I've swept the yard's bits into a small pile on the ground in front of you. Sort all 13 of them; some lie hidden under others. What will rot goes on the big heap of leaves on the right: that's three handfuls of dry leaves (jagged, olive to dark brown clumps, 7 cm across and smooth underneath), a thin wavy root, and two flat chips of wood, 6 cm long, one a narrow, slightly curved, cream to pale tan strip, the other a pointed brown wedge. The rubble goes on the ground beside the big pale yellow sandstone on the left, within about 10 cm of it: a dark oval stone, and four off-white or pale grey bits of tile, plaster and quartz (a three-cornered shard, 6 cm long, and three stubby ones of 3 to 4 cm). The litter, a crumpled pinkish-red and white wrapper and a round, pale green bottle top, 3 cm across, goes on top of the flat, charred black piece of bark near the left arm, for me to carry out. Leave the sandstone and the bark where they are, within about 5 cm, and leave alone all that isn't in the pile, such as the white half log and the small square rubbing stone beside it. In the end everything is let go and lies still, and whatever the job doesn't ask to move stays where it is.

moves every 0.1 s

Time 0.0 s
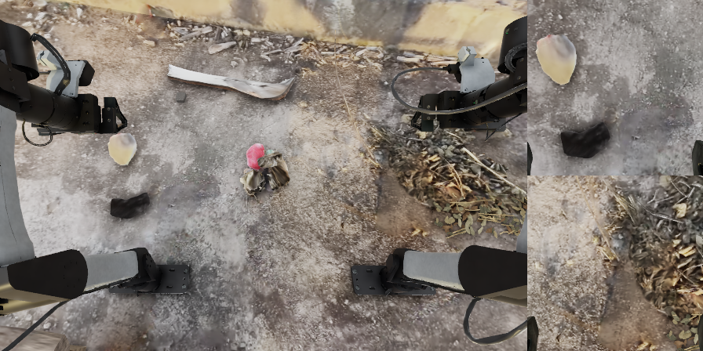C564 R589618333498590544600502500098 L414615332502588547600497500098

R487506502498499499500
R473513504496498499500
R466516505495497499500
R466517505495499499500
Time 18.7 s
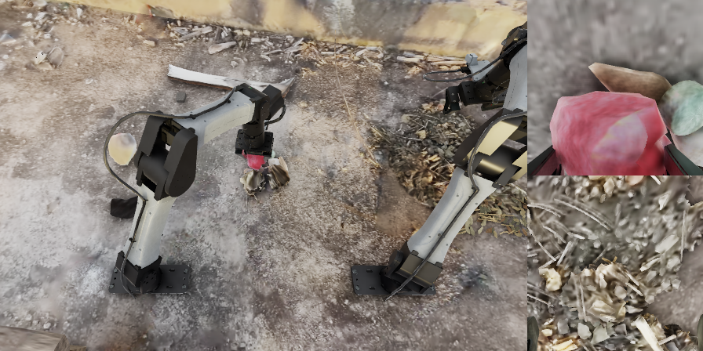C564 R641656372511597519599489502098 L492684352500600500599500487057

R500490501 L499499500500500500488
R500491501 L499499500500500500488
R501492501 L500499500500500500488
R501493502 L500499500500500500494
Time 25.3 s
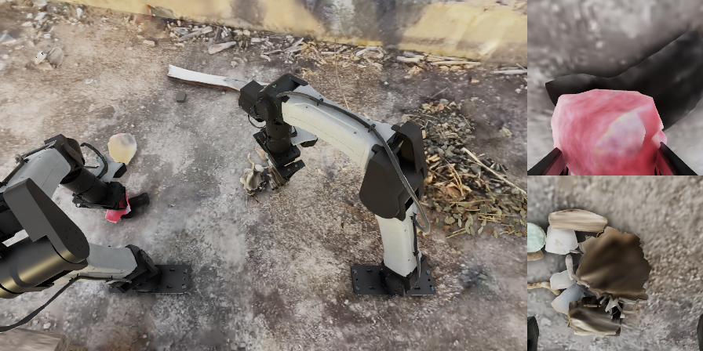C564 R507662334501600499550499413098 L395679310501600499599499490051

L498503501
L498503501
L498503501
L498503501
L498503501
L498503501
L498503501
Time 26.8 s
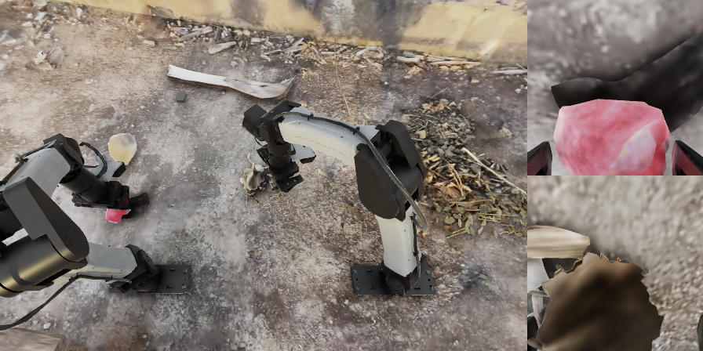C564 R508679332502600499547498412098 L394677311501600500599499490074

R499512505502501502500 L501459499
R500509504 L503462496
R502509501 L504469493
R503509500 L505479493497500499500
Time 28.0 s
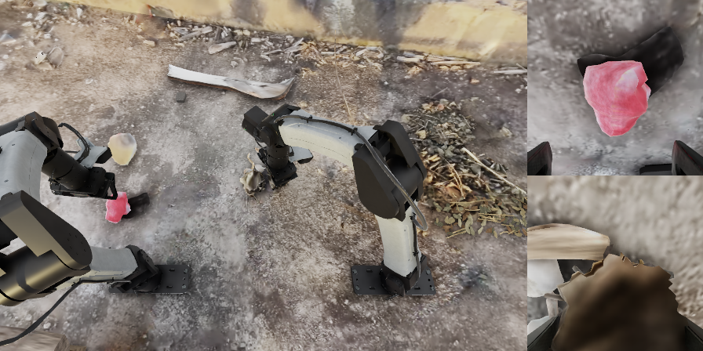C564 R507681335499600503546503411068 L393661311500600499599499490074

R505503494497500498488 L503488498
R505502494497500498488 L503490498
R505502494497500498488 L502491499
R505502495497500498488 L502491500
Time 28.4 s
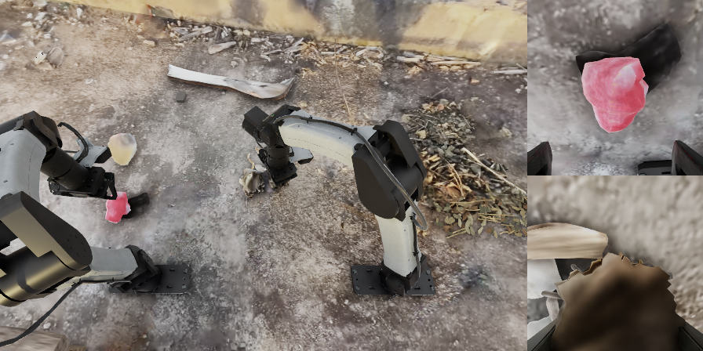C564 R507681335499600503546503411063 L394660311501600498599499490074

R504502495498500498494 L502491500
R504502495498500498494 L501493500
R504502496498500498494 L501496499
R504502496498500498504
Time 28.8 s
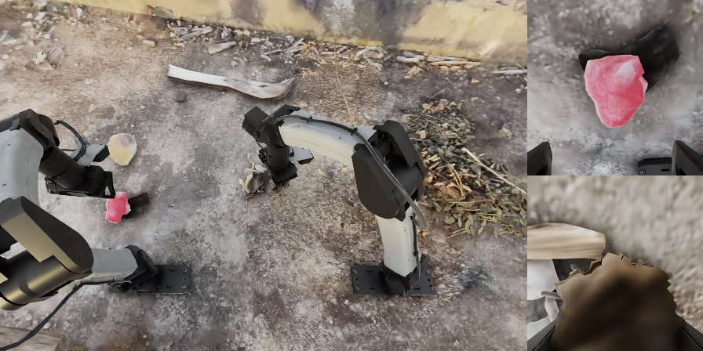C564 R507681334499600502546502411063 L394658310500600500600500490074

R503502496
R503501497
R502501498
hold
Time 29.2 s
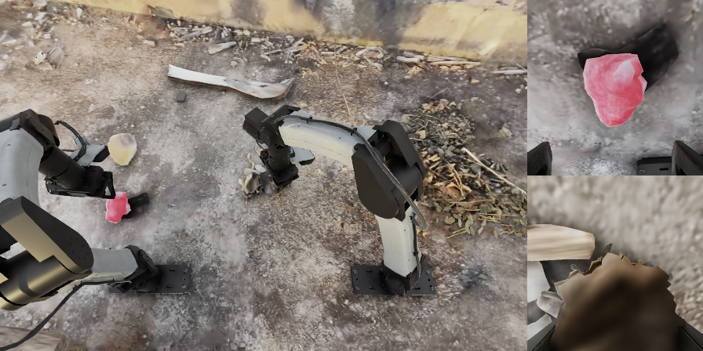C564 R508682333501600500546500411063 L394658310500600499600500491074

hold
R498501503
R496500503
R496500504
R496485503
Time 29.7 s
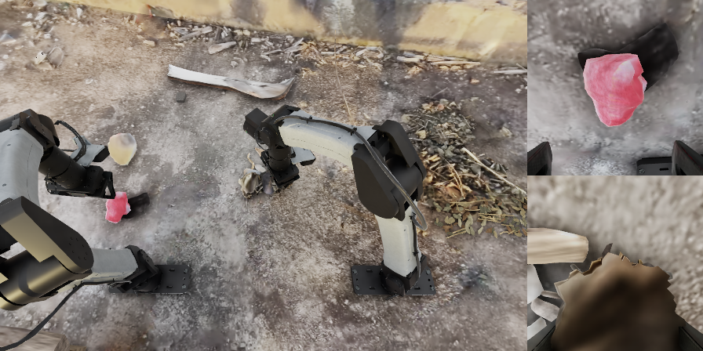C564 R509682333502600499546498411063 L394658310500600499600500491074

R497470503
R497461503
R500451508504499504500
R505446511506498505500
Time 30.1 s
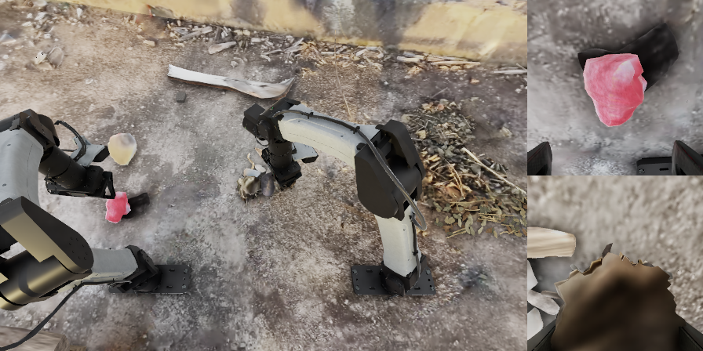C564 R510677331506600495546493411063 L394658310500600499600500491074

R510444511506498506500
R521448514508497507500
R529453516509496508500
R534460515510495508500
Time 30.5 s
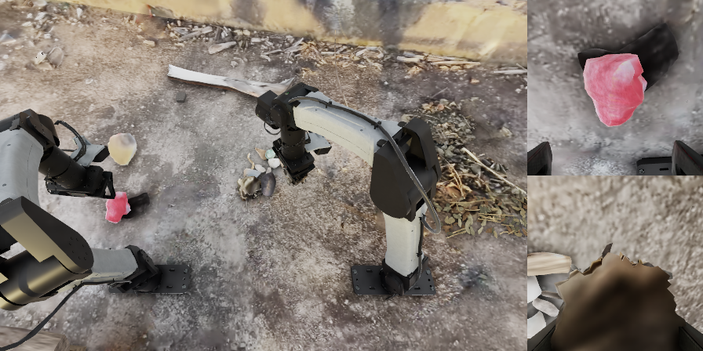C564 R520668332506600493546491412063 L394658310500600499600500491074

R537469514509494507500 L507500503
R537476514509493507500 L514501506
R535478516510493507500 L519501508501500499500
R535478519511493507500 L525501509
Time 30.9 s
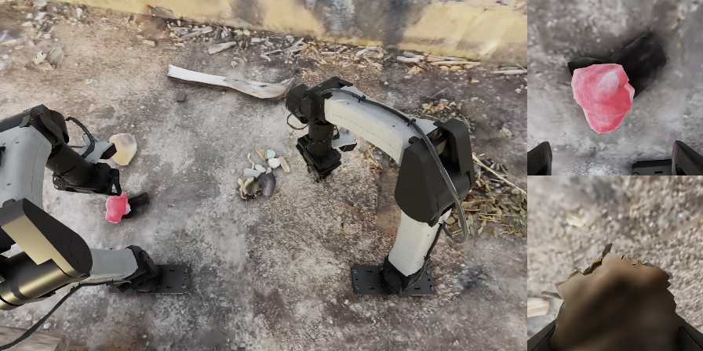C564 R536667332506599489547487413063 L398658313500600500599500488074

R533477521513492508500 L531501511501497498500
R533478522513492508500 L536502512501497498500
R534479522513492507500 L538503512501496497495
R535479523514492507500 L538504512501495497495
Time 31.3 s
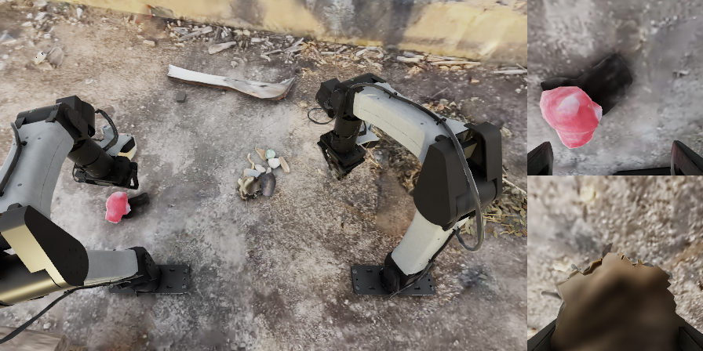C564 R549666333504599488550488414063 L409658317499600501599501485071

R535480523514492506500 L537504512501494497500
R536480522514492505500 L537504512501494497495
R537480523514491505500 L537504513501494497495
R537481523514491504500 L537504515500494496500
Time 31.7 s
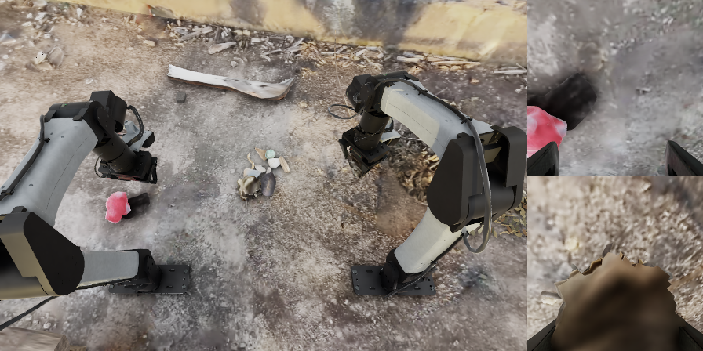C564 R563666335501599488553489416063 L421658321500600503599500486065

R539481523515491503500 L537504517500495496495
R540481523515491503500 L537504517500495497495
R540481523515491502500 L537505516500495497500
R542481523515491501500 L537505516500495497500
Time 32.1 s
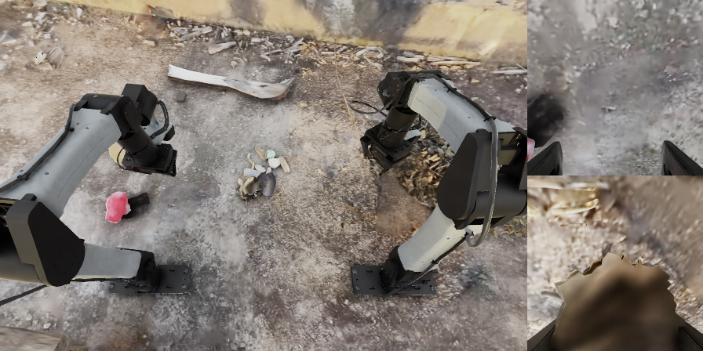C564 R577666336499599487556490417063 L433658326502600504599499486061

R542481524515491501500 L537505516500495497500
R543481525515491500500 L537505516500495497500
R544480527515491499500 L537504516500495497494
R545481529515491499500 L537505516500496497494
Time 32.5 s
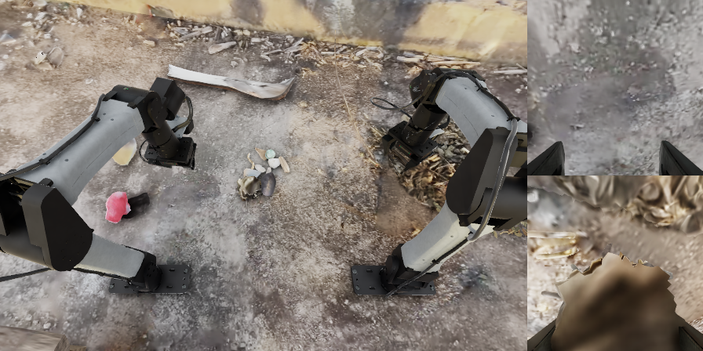C564 R590665337497599490559494419063 L445658331503600505599498487057

R546483528513491498500 L536505516500496498494
R547485525512492498500 L537506516500496498493
R548485524512491497500 L537506516500496498494
R548484524512492497500 L536506515500496498500
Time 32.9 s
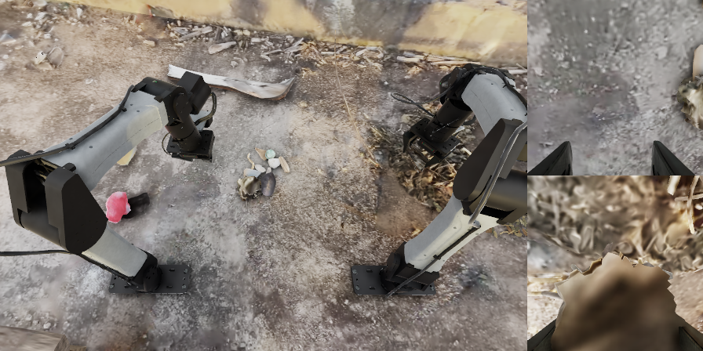C564 R604665339495599491561496421063 L458658336505600507599496487049

R549483524512492497500 L536506515499497499495
R550483524511492496500 L536507515499497499500
R550483522511492496500 L535507515499497499500
R550483521510492495500 L534508513499497499500
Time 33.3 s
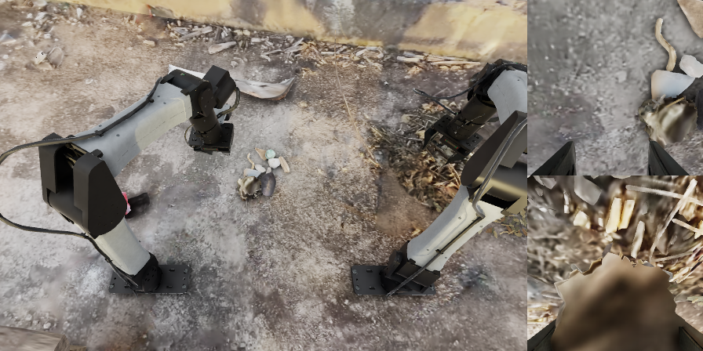C564 R619665342494599492564498423063 L470658342507599509599494488045

R551483520510492495500 L534508513499497499500
R551483520510492495500 L534508513
R551488519510492495500 L535509513498498500500
R551493518509492495500 L535510512497498501500
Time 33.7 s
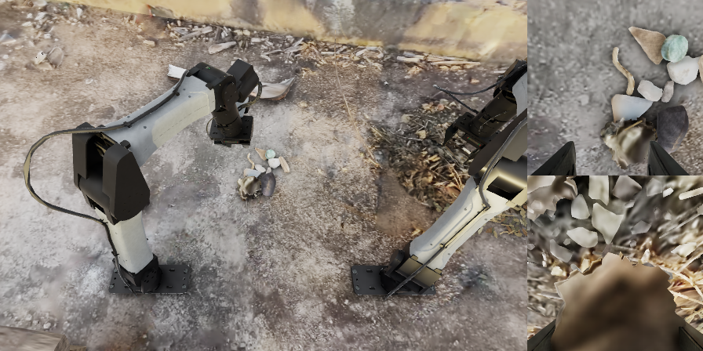C564 R633666344493600493567500426063 L483658347509599511599492488045

R548496517509493495500 L532510510497498501500
R538505517509494494500 L531511509497498502500
R527510516509495494500 L528511508497498502500
R520512517509496493500 L525511508497498502500
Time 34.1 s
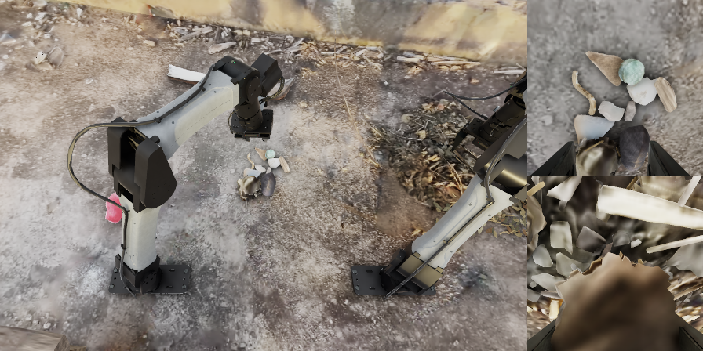C564 R641672344491599492570500428063 L495658352512599512599490488045

R519510518510497493500 L518512505496498503500
R518506519510497492500 L512513503496498503500
R517504518510498492500 L509513502496498504500
R517504518509498492500 L507513501496499504500
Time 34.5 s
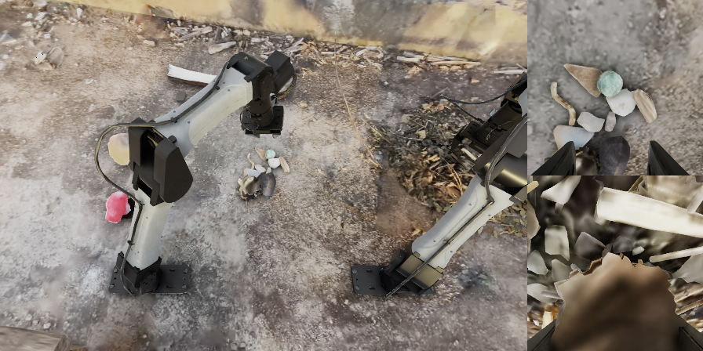C564 R641675344491599492571501429063 L502658355512598513599489489045

R517503518509499493500 L506513501497499504500
R517503518509499493500 L504514500497499504500
R517504518509499493500 L503514500497499504500
R517506518509499493500 L504514502497499504500
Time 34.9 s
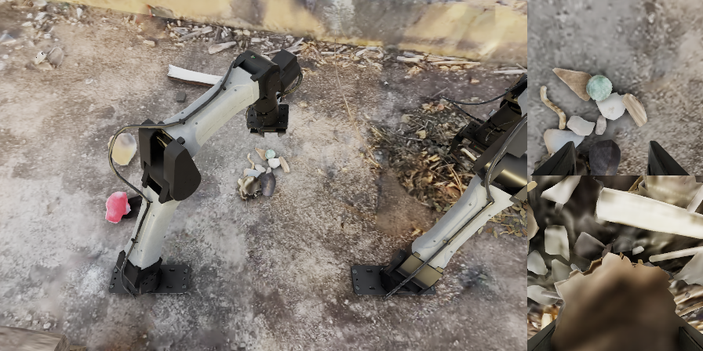C564 R641675344491599492571501429063 L505658355512598512599489489045

R517507518509499493500 L504514502497500504500
R517506518509499493500 L502514501497500504500
R517505518509499493500 L498514498497500504500
R517503518509499493500 L496514497497499504500
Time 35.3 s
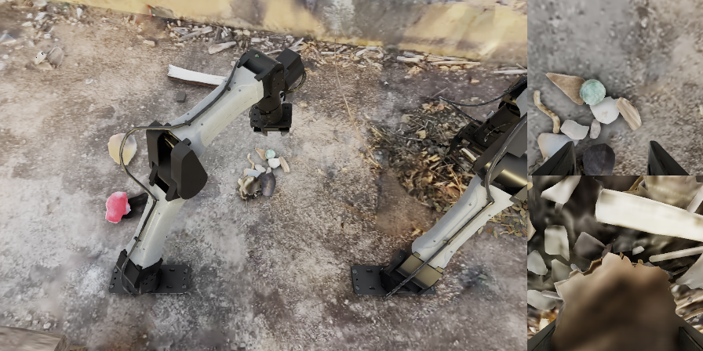C564 R641677344491599492571501429063 L506658356513598512599489489045

R517503518509499493500 L496514498497499504500
R517503518509499493500 L496514498497499504500
R517503518509499493500 L496514498497500504500
R517502518509499493500 L496513499497500504500
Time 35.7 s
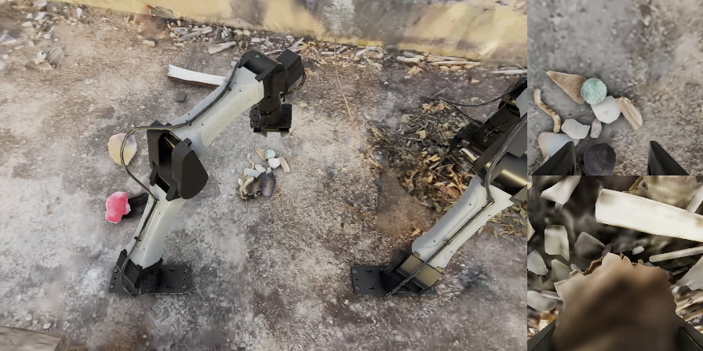C564 R641677344491599492571501429063 L506659356512599512599489490045

R517502518509499493500 L497511499498500503500
R517502518509499493500 L498507499
R517502518509499493500
R517502518509499493500
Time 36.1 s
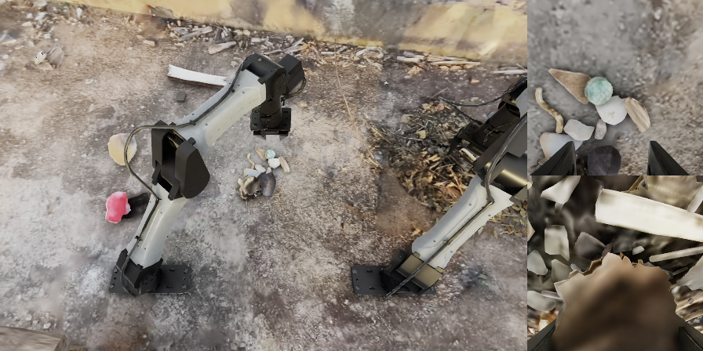C564 R641677344491599492571501429063 L505662355509599509599492490045

R517502518509499493500 L500498501
R517502518509499493500 L501498501
R517502518509499493500 L501498501
R517502518509499493500 L501498501
R517502518509499493500 L501498501
R517502518509499493500 L500498500
R517502518509499493500 L500498500
R517502518509499493500 L500498500
R517502518509499493500 L500496500
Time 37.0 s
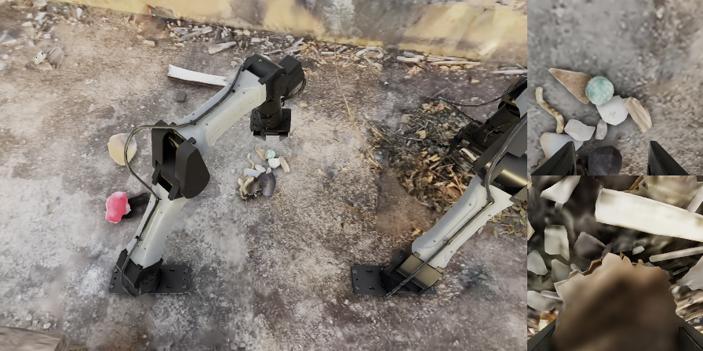C564 R641677344491599492571501429063 L505663355508599509599493490045

R500500500500500500500 L500500500
L500500500500500500500
R501500502
R502500502 L501495501
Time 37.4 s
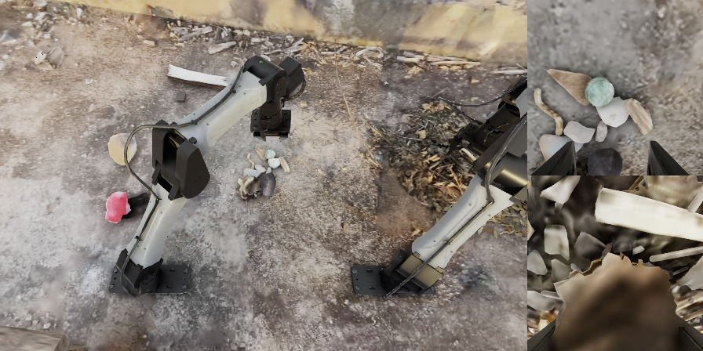C564 R641677344491599492571501429063 L505664355508599509599493490045

R502500502 L501495501
R502500502 L501495501
R502500502 L500497500
R502500502
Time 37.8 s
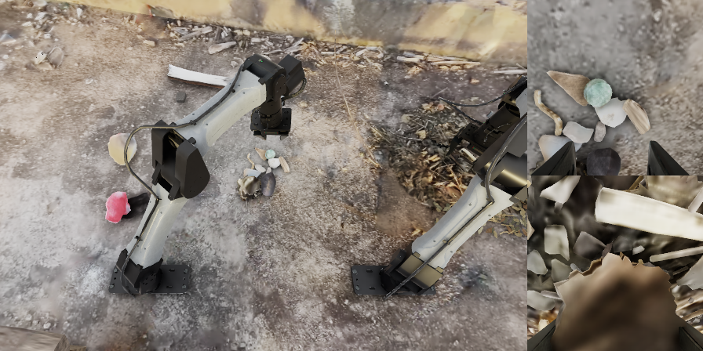C564 R641677343491599492571501429063 L506663356509599510599492490045

R502500502
R502500502
R502500502
R502500502
R502500502
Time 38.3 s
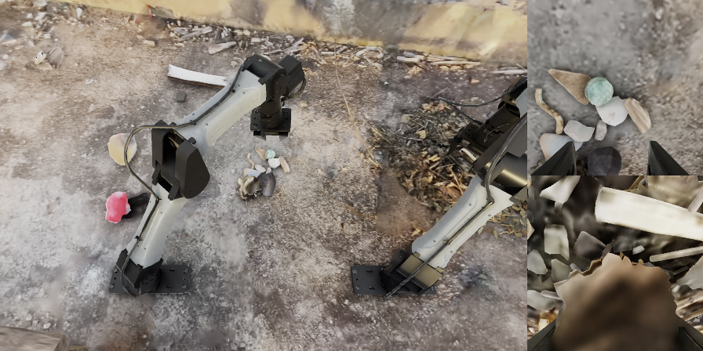C564 R641677343491599492571501429063 L505663355508599509599493490045

R502500502501500499536 L502510501503498506500
R502500502501500499536 L503521501505496511500
R502498502501500499521 L503533501508494517500
R503493504503500498500 L501545501509491521500
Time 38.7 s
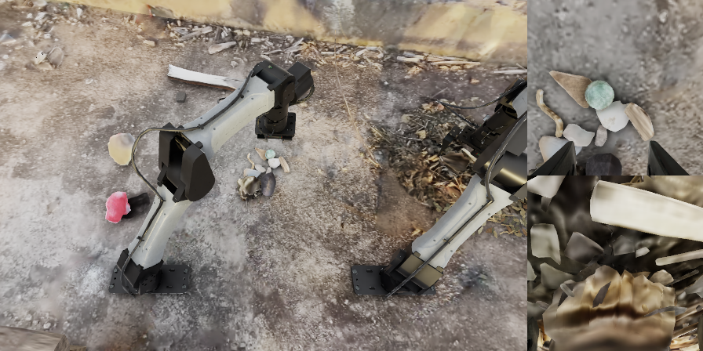C564 R640679343489599490571500429098 L507666355499599515600502491045

R503487504504500497500 L493552505507491521500
R503484504504500497500 L487553508504491519500
R503483504504500497500 L484544510503493515500
R503468504505500496500 L485534509501495511500
